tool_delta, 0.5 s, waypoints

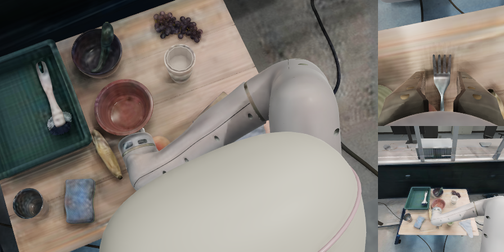R -99 1260 234, -1 100 2, -98 0 -21, 49. Camera 1277, 0 96 29, 100 0 0

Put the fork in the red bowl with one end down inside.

R500500510500500500495
